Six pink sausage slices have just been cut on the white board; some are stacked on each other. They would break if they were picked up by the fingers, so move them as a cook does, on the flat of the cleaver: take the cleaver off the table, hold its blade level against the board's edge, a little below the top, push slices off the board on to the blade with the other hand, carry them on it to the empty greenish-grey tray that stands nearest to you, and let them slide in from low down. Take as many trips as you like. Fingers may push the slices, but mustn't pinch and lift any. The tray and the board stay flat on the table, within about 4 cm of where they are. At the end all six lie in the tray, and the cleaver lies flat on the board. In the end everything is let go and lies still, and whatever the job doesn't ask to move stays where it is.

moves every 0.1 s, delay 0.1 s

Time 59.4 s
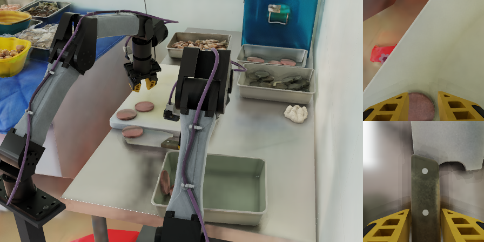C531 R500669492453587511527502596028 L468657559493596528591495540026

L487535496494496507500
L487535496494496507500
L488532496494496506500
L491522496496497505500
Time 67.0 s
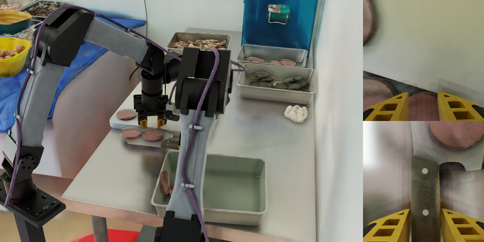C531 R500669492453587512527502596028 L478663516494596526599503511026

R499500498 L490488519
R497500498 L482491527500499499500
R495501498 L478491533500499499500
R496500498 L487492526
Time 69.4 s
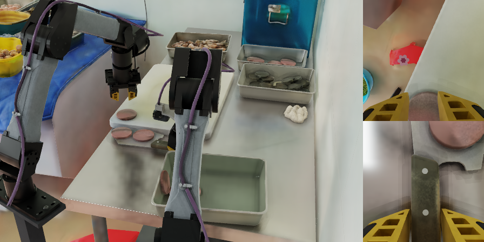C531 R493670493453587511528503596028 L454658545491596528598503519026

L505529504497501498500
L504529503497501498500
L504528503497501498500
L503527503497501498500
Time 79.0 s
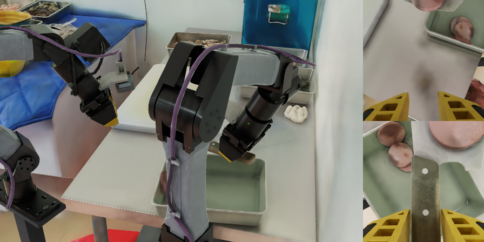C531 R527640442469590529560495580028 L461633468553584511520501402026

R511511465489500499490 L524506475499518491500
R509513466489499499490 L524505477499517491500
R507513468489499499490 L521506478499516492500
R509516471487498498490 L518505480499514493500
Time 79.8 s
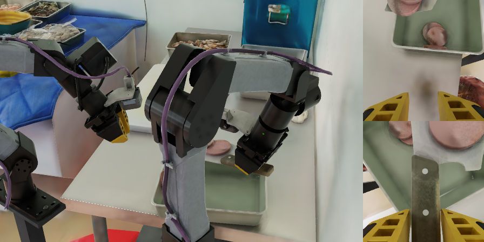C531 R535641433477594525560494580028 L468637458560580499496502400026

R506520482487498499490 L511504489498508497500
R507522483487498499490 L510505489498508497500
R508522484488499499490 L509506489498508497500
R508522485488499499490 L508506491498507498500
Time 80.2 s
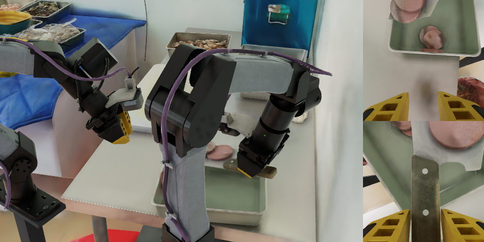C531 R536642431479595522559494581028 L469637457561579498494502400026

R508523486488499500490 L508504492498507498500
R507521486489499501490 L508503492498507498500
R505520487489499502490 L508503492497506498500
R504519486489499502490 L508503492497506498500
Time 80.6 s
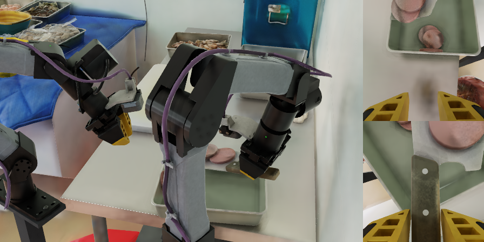C531 R537643431482596521558493581028 L469637456562579498493502400026

R503519486489500502490 L507503493497505498500
R503519486489500502490 L504503495498504499500
R503519487489500502490 L502501497
R502516488491500502490
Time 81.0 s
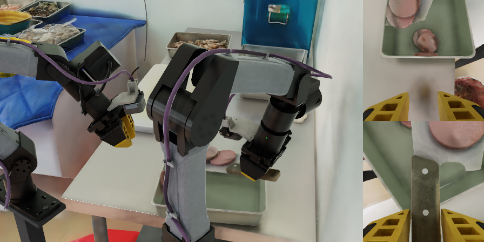C531 R538645430481597518558496581028 L471638455563578493488500401026

R501510491494500501490
R500503494497500501490
R499500498
hold
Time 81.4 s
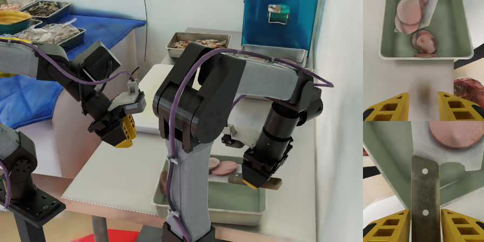C531 R539648428481597513558501582028 L471637454563577492487500401026

R498500499
R498499499
R498499499
R498499499
R498499499
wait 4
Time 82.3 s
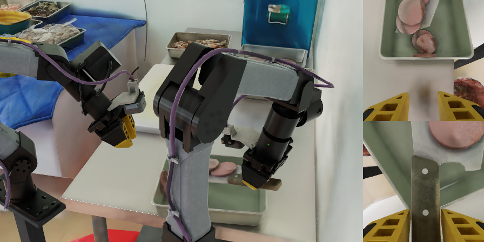C531 R538648427480597512558502582028 L471637454563577492487500401026

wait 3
R501498501499500498490
R502498501498499497490
R504496500496499494490
R505493500495498491490
R505490501494499489490
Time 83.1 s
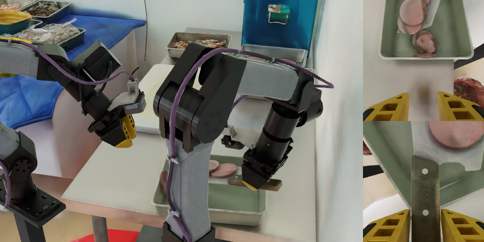C531 R539648427481598510557503582028 L471638454563577492487500401026

R503486502493499488490
R503483502493501487490
R503481501493502487490
R508480497494502486490 L497499503500499500500
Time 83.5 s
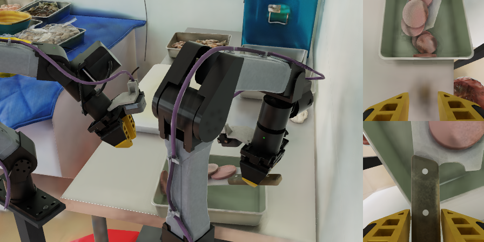C531 R538646427488599503555505584028 L471638454563577492487500401026

R512480493494503486490 L494498505
R520478487494503486490 L486494510500497500500
R526476484495502485490 L480489515500497500500
R530475481495502486490 L472482518500497499500
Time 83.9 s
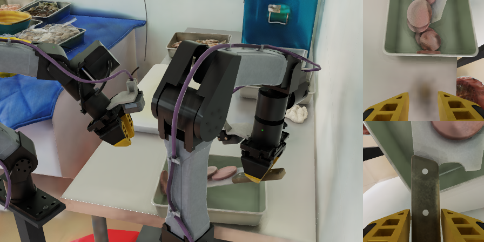C531 R541643426495600496555506583028 L469638457562578495491500400026

R532476477495502487490 L469476518500499498500
R530474477496501488490 L469471518500500497500
R526474479496500489490 L470469516501501496500
R518470486497499491490 L472472511500503497500
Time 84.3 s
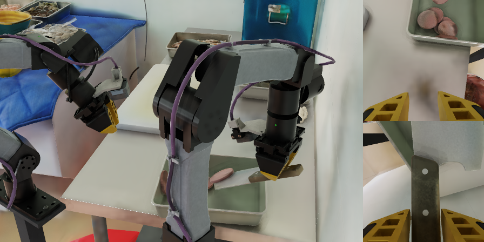C531 R549637421502600493559504581028 L459634467561579501502500400026

R511467490497498493490 L474474507500504497500
R502470493499500496490 L479476503500505497500
R497477492499503499490 L483480501499505497500
R490485493501506502490 L490485497498506497500
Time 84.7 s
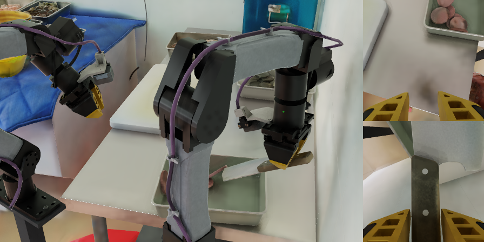C531 R551629419505600494559502581028 L450628474561579506507502400026

R485488498504509504490 L494486495498506497500
R483494513507510505490 L499488493499506496500
R483497526509511504490 L501488493499505496500
R484501537510511504490 L502489493500504496500
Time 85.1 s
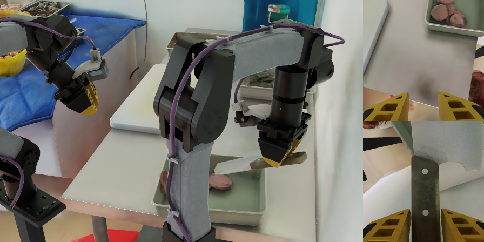C531 R547628419497600495563505577028 L448628475561579503504501400026

R484505545511510504490 L502489494499503496500
R487509549511510504490 L502488495500502496500
R491511552512511503490 L502488495499502496500
R492511554513511503490 L502490496500501497500
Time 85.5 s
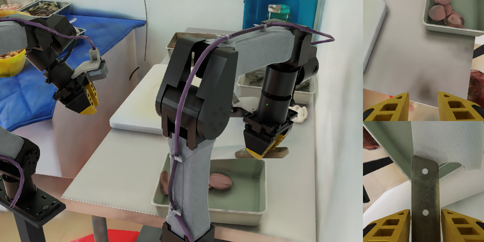C531 R540630429489599502568506573028 L448627475562579502503501400026

R491512556513511503490 L502493497
R494508546512510502490 L501497498
R493509546512510502490 L500498498
R492509548512510503490 L500498499
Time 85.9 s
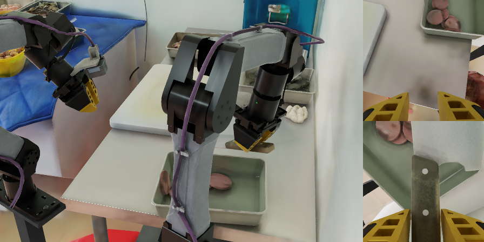C531 R536634441485598510573504568028 L448625474563577501502500400026

R489512554513510504490
R491511546511508504490
R491510548512508504490
R490510550513509504490
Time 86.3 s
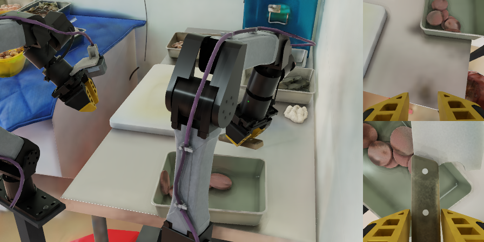C531 R533638452481597517577504563028 L448625474564577502502501400026

R487511556514509505490
R489509549513508504490
R490509549513508504490
R489509552514509504490
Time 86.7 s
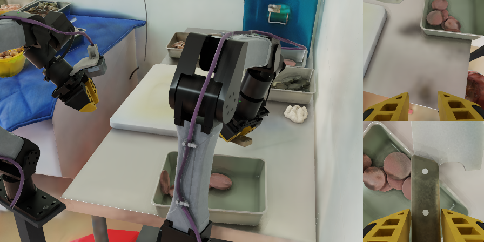C531 R529641462477595523581505558028 L448625474564577502502501400026

R487511557514509504490
R488508550513507503490
R488507551513507503490
R489505554513507502490
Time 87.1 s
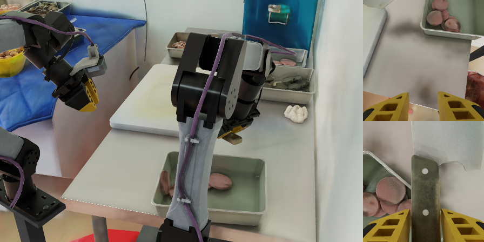C531 R524646473475592530585506552028 L448625474564577502502500400026

R487506560513507502490
R490501554513506501490
R491495558515506500490
R491491562515506499490
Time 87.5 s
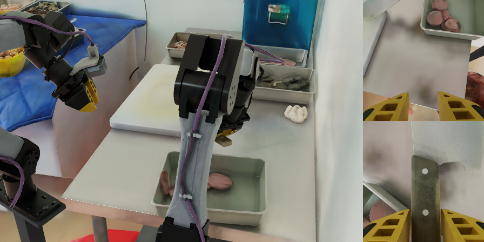C531 R520653481474592530587509549028 L448625474564577502502500400026

R489492569516506498490
R491492559514505498490
R491494557513506498490
R492494558512507497490
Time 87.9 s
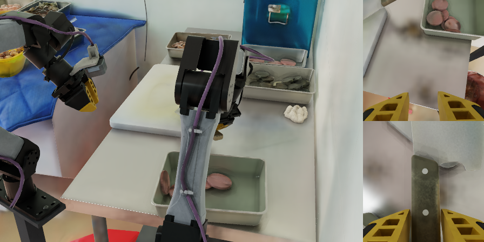C531 R516655493473590534588509546028 L448625474564577502502500400026

R492495566513507496490
R493494556513506496490
R493494555513506496490
R493494557512507496490
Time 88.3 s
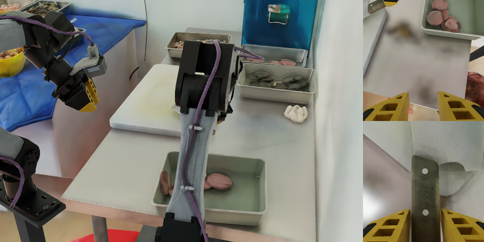C531 R512659504474590535590510543028 L448625474564577502502500400026

R494492559513507495490
R491495557512506496490
R490496551510506496490
R493494547510506496490
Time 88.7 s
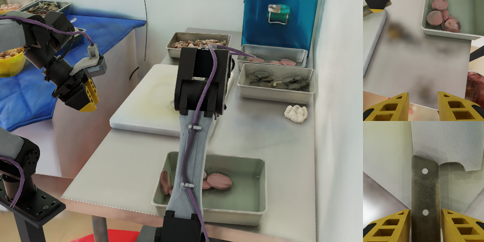C531 R509662516476589539591507540028 L448625474564577502502500400026

R495497539510505496490
R496499532509505496490
R497499530509504496490
R498499528509504496490
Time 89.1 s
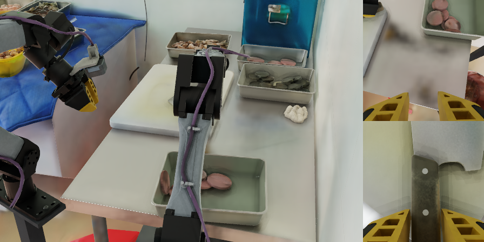C531 R508663521477589540592507539028 L448625474564577502502500400026

R498501525508504496490
R499503523508504496490
R499505523508504496490
R499507523508503496490
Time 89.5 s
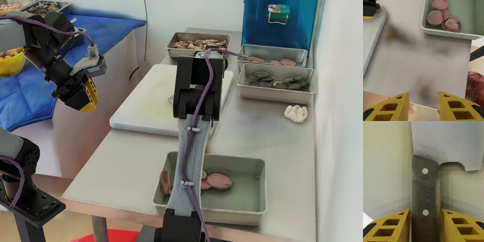C531 R508664523477588541592507538028 L448625474564577502502500400026

R499509522507503496490
R498510522507503496490
R499508520506503496490
R499506518506503496490
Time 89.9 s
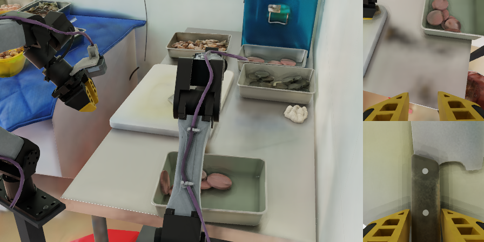C531 R508666525477588542592506538028 L448625474564577502502500400026

R498506517506503496490
R498506516505503496490
R499506517505503496490
R499506516505503496490
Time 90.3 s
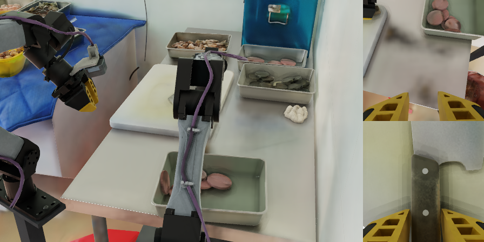C531 R508666526478588543592505538028 L448625474564577502502500400026

R499505515505503497490
R500503511504502498490
R500503509503501499490
R500503508503501500490
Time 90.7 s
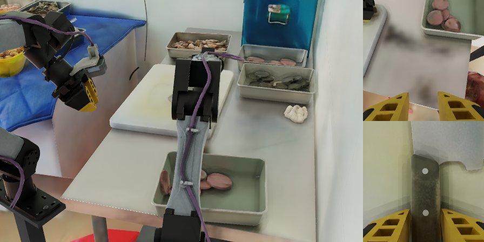C531 R507667527480587544593502536028 L448625474564577502502500400026

R500502508503501500490
R500503507503500500490
R500502507503500499490
R500503506
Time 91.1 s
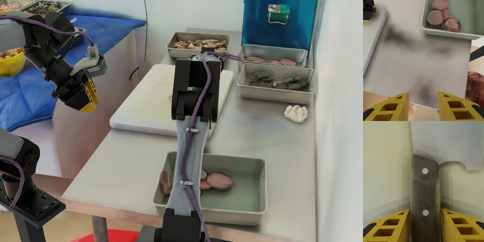C531 R507667528481587545593502535028 L448625474564577502502500400026

R500503505
R500502503
R500502502
R500503501
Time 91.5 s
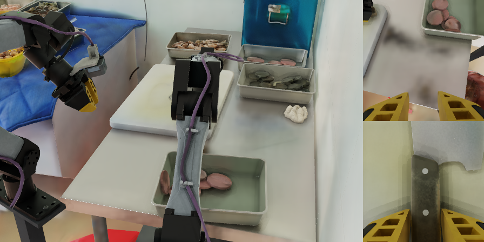C531 R507667529481586547594501535028 L448625474564577502502500400026

R500503501
R500502501
R500502499
R500502499
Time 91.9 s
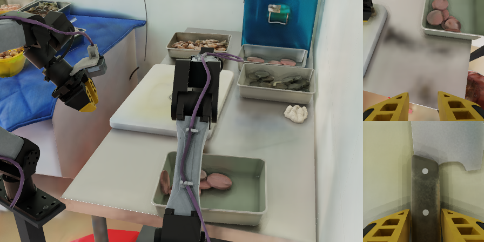C531 R507667530482586547594501535028 L448625474564577502502500400026

R501501499500500500520
R500500499500500500520
R500495499500500500516
R500490495
R500477492497500500500
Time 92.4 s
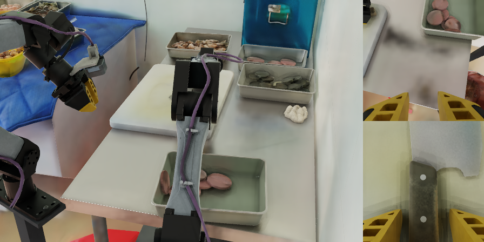C531 R507667531482585550593499536046 L448625474564577502502500400026

R500465492497499500500
R499457484496496500500
R497456475495494499500
R494466459492489498500
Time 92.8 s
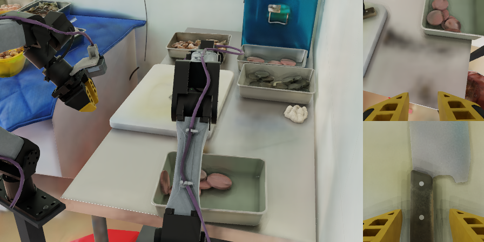C531 R507662532482585550593499536046 L448625474564577502502500400026

R492464449493486498500
R490456443494483498500
R489447443497481498500
R490446447499481498500
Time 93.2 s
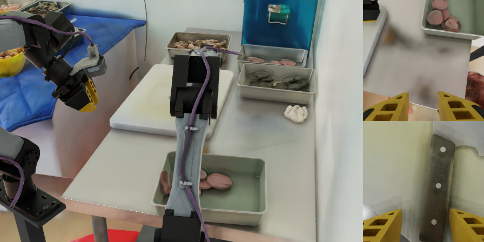C531 R505661519479590538587500549046 L448625474564577502502500400026

R490452444497480499500
R490457442496480499500
R489461440495480499500
R489463437495479498500
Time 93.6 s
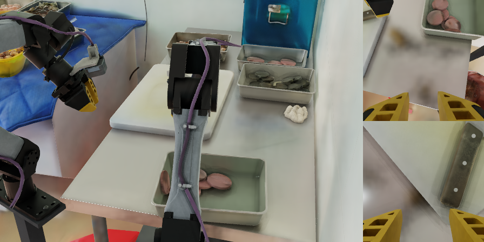C531 R502656506475592531577499564046 L448625474564577502502500400026

R489463437495479498500
R489464440496480499500
R488468439496480498500
R487473436496479498500
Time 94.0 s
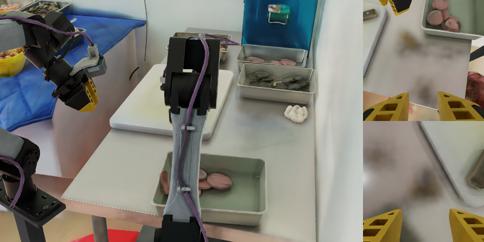C531 R501653495474594524566499575046 L448625474564577502502500400026

R488475441496481499500
R488477442497480498500
R489479441497480497500
R489481444497482497500
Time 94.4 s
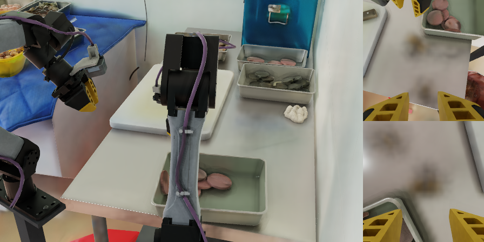C531 R498653482473595516551500586046 L448625474564577502502500400026

R490481444497482496500
R493482445497482496500
R495483448497484496500
R496483451497485496500
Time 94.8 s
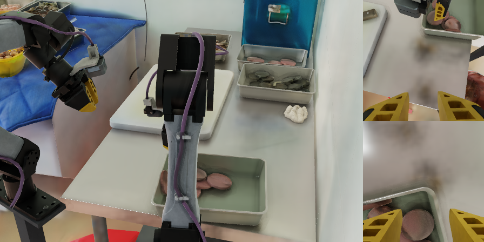C531 R495653470474596511536500593046 L448625474564577502502500400026

R496484454497487496500
R496484456496488497500
R498484461496491497500
R499483464496492498500
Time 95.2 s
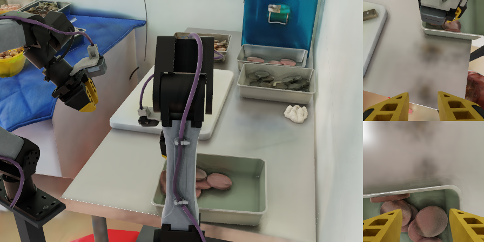C531 R493654463475597507525499597046 L448625474564577502502500400026

R499484464496493498500
R499484465496494498500
R499484465496494498500
R499483468496495498500
